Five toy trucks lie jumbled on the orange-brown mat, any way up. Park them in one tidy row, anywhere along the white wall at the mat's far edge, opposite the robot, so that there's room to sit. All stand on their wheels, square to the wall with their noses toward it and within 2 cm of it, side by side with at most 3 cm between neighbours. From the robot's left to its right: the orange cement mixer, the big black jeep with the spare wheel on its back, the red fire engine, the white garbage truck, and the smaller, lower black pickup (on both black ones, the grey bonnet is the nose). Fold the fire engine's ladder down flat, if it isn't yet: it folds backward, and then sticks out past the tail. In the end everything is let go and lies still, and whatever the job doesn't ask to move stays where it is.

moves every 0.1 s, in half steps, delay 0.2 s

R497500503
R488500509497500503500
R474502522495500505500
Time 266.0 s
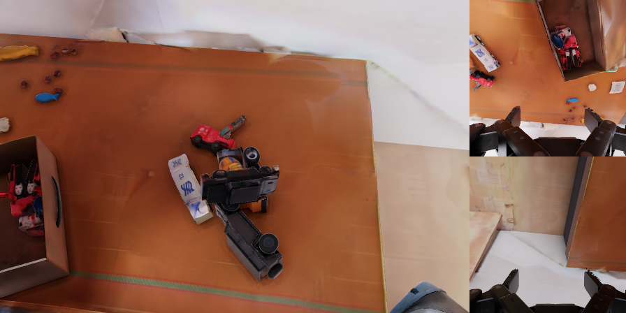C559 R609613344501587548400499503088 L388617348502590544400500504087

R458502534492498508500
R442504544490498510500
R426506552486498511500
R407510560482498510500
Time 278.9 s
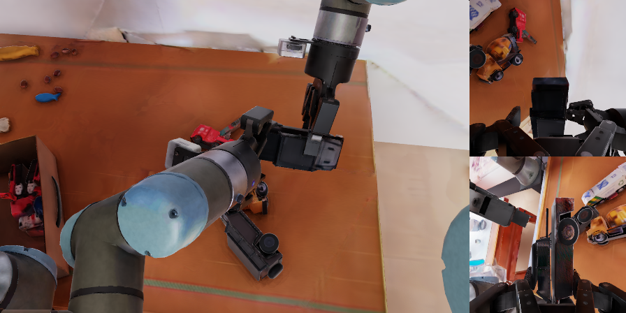C559 R522649343477577440497561579050 L505641340536565567524424560087

hold
hold
L503506503
L506512509
L507516513
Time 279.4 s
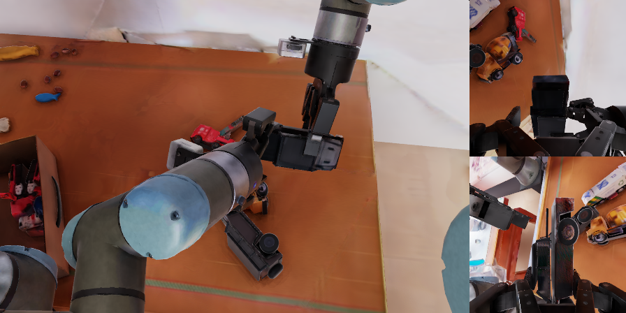C559 R522649343477577440497561579050 L505641340537565567524424560087

L504512509
L504512509
L506512509
L507516513
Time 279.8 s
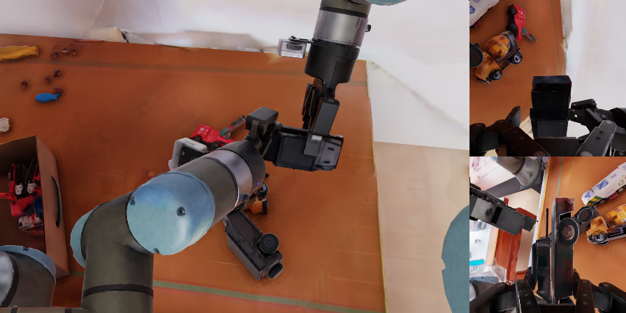C559 R522649343477577440497561579050 L506643341537565567524424560087

L506512509
L504512509
L504510507
L504510509
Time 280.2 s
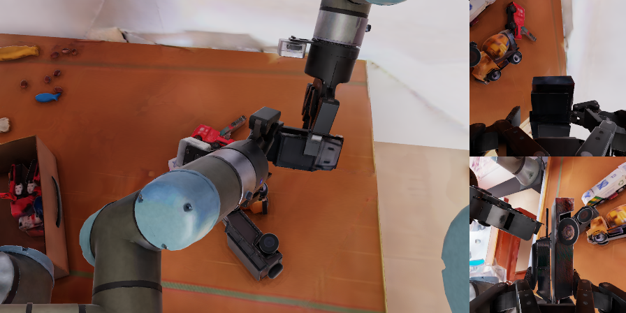C559 R522649343477577440497561579050 L507646343537565567524424560087

L506508507
L504506507
L505504505
L503504505
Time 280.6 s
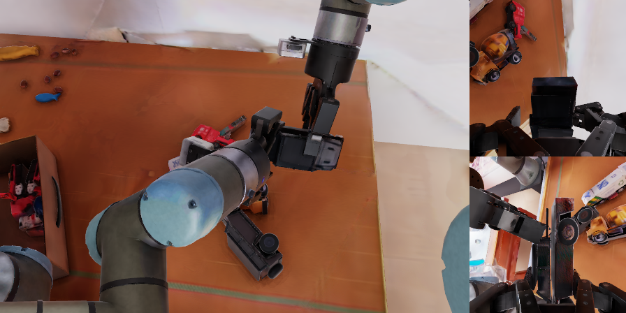C559 R522649343477577440497561579050 L508647345537565567525424560087

L505504503
L503504505
L503504503
L503502505
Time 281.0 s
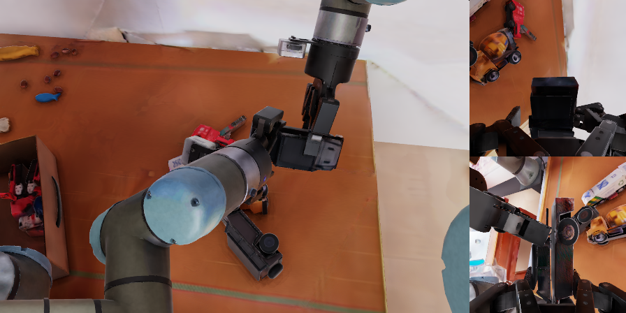C559 R522649343477577440497561579050 L509648346537565567524424560087

L503502503
L503502505
L503502503
L503504503
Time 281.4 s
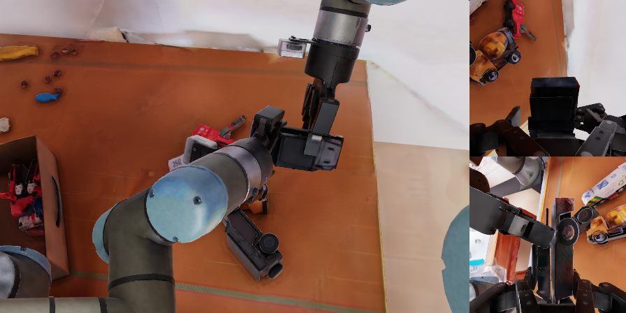C559 R522649343477577440497561579050 L509649346537565567524424560087

L503502503
L503504503
L503502503
L503504503
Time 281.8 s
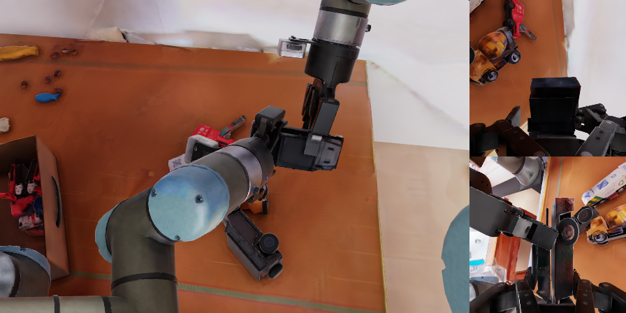C559 R522649343477577440497561579050 L509650347537565567524424560087

L503502503
hold
hold
hold
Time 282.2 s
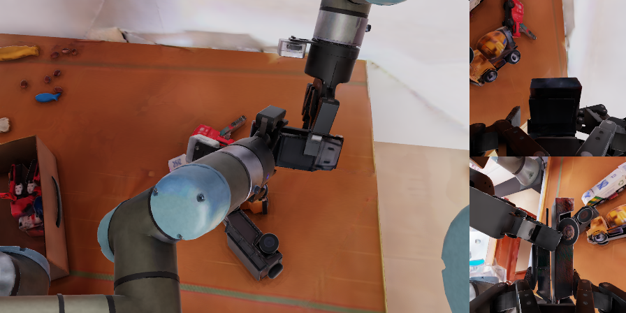C559 R522649343477577440497561579050 L510650347537565567524424560087

hold
L500500500500500500460
L500500500500500500460
L500500500500500500460
L500500500500500500460
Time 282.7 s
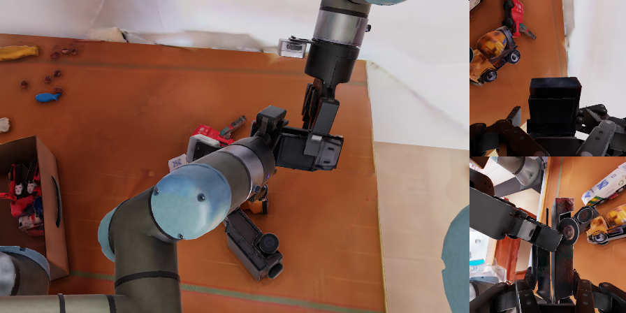C559 R522649343477577440497561579050 L510650348537565567524424560078

L500500500500500500460
L500500500500500500460
L500500500500500500460
hold
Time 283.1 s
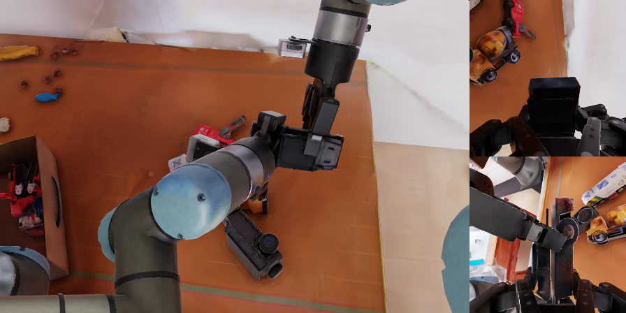C559 R522649343477577440497561579050 L510650348537565567524424560065

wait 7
R500500500500500500516
R500500500500500500516
R500500500500500500516
R500500500500500500512
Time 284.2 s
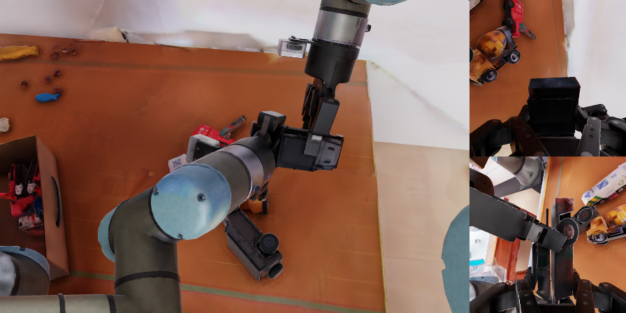C559 R522649343477577440497561579052 L510650348537565567524424560065

hold
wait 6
R509474521
R516448542
R521430559
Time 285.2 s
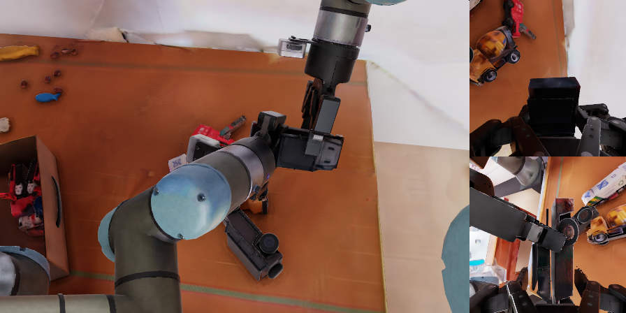C559 R522648343477577440496561579066 L510650348537565567524424560065

R523434556
R523434556
R523434558
R515458538
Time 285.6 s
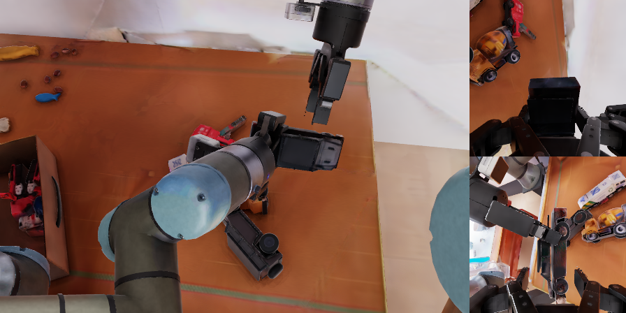C559 R525636352477577440496561580066 L510650348537565567524424560065

R508484517
hold
hold
hold
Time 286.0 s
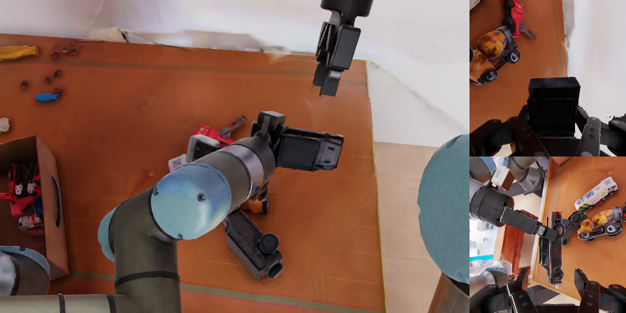C559 R527629358477577440496561580066 L510650348537565567524424560065

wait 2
L501502506500498498490
L506504517495490495490
L513510538488480490490
L519518559480470484490
L522528581475460479490
L522538600470450476490
L519548619467442473490
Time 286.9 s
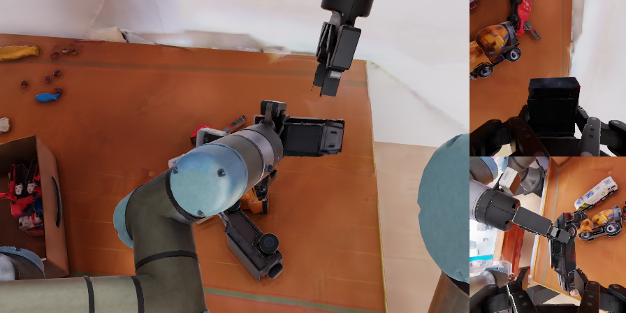C559 R527629358477577440496561579066 L512652355532568566510428569065

L510560637466436469490
L499572650466432467490
L487582659466428467490
L473590664466426467490
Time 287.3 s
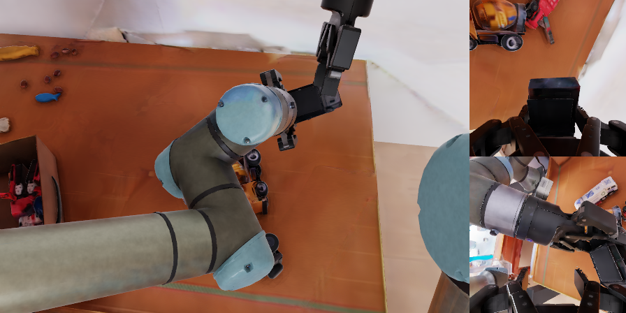C559 R527629358477577440496561579066 L515661378521576561470445578065

L459596665468424466490
L446600660470426468490
L435600650473430469490
L430596635475436473490
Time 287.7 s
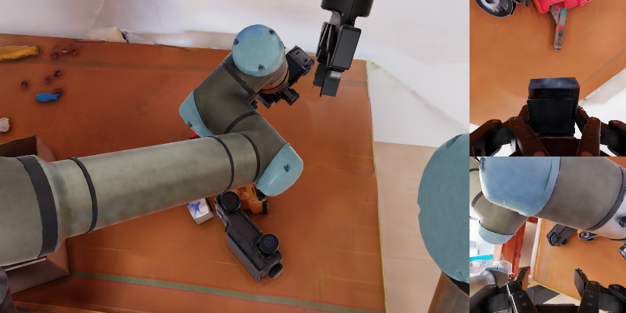C559 R527629358477577440496561579066 L510678408512585552427472562065

L430588616478442476490
L439574592483452481490
L449558567487464487490
L468536540492478492490
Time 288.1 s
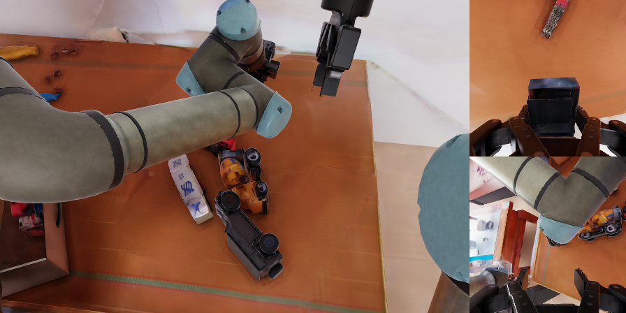C559 R527629358477577440496561579066 L497694432507590543405493530065

L486516518497490497490
L498504502
hold
hold
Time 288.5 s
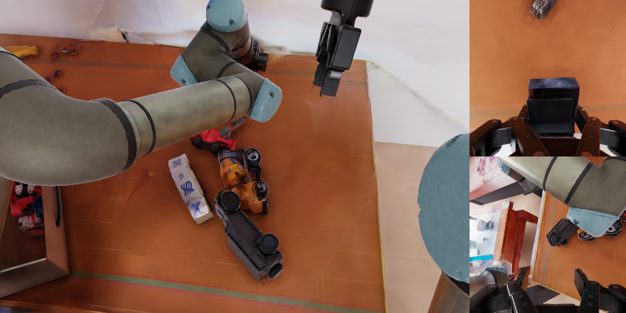C559 R527629358477577440496561579066 L492701439506592540401499517065

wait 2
L500508502
L501514506
L502520508
L502518508
L499516506
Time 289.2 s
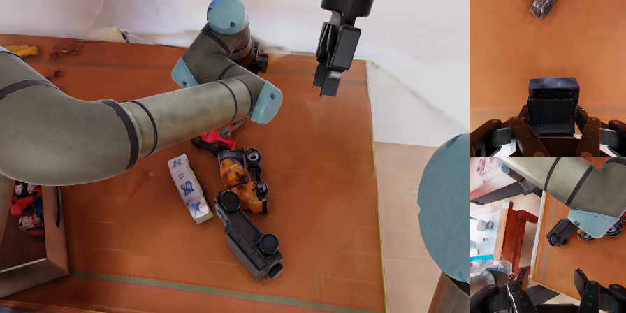C559 R527629358477577440496561579066 L492702439506592540401499517065

L499514506
L499512506
L501512506
L499512506
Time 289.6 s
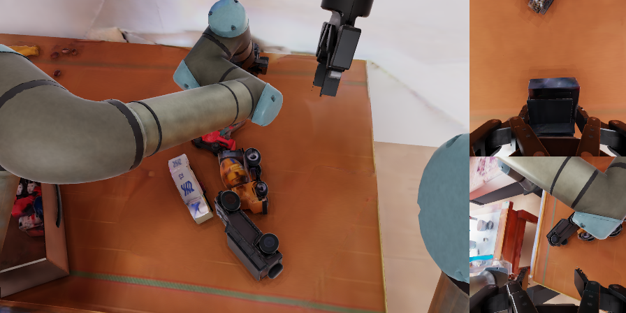C559 R527629358477577440496561579066 L492705440506592540401499517065

L499510504
L499508504
L501506504
L501508504
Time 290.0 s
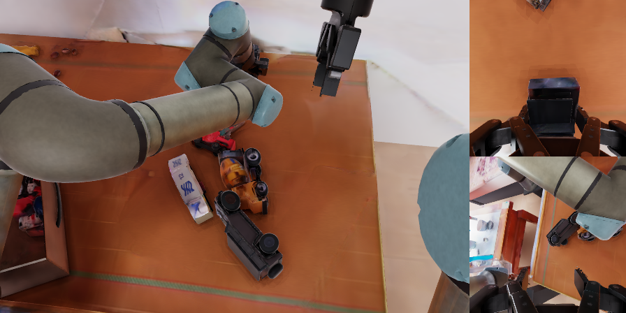C559 R527629358477577440496561579066 L492707441506592540401499517065

L499506504
L498508502
L499506504
L501506504
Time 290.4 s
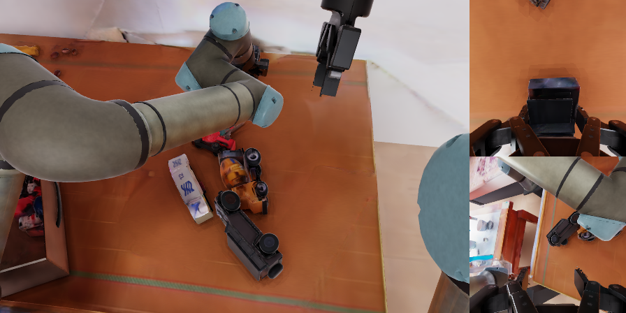C559 R527629358477577440496561579066 L493708441506592540401499517065

L501506504
L498508502
L498508502
L498506502
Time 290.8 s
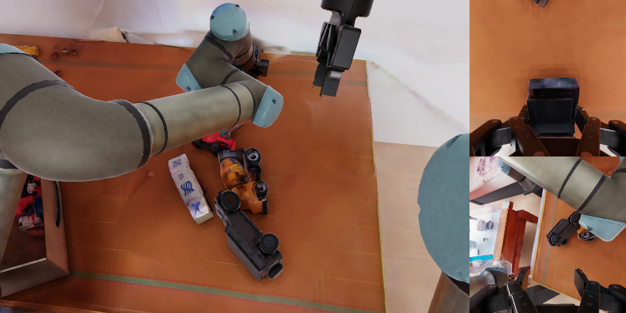C559 R527629358477577440496561579066 L493709442506592540401499517065

L500506502
L501506504
L501506504
L498504502
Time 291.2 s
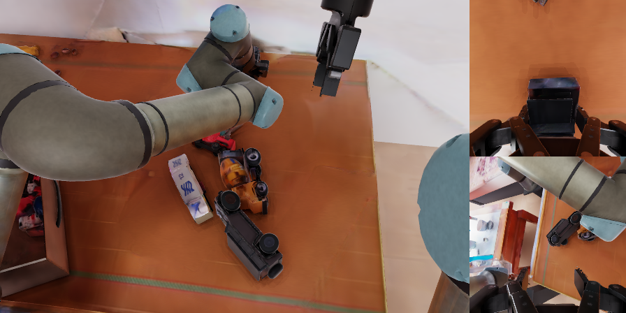C559 R527629358477577440496561579066 L493709442506592540401499517065

hold
hold
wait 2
L500502500498500500514
L500502500498500500509
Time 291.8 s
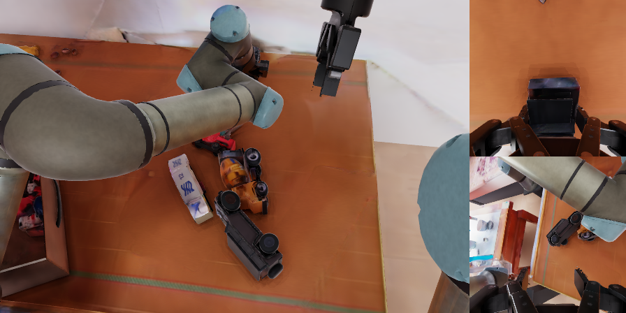C559 R527629358477577440496561579066 L493710442506592540401499517065

L500502500500500500509
hold
hold
hold
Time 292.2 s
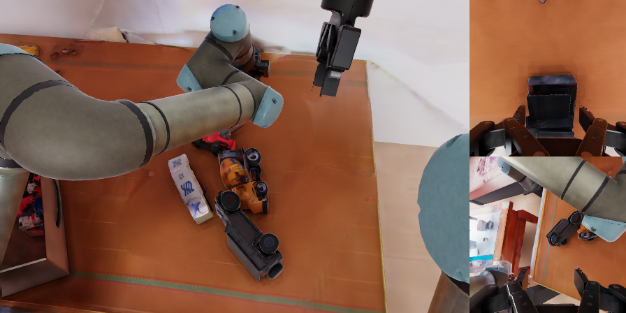C559 R527629358477577440496561579066 L493710442506592539401499517075

hold
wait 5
L497466488
L496432474
L495404470
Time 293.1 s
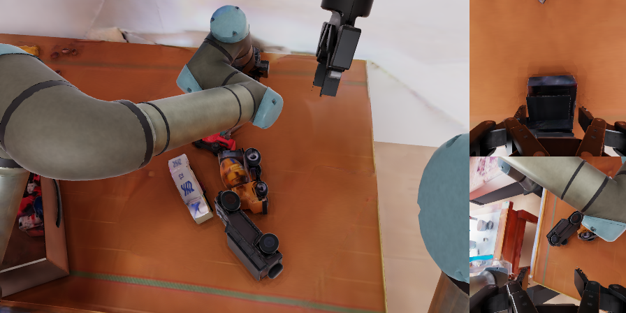C559 R527629358477577440496561579066 L493710442506592540401499517074

L497404478
L497404486
L498400490
L499436494
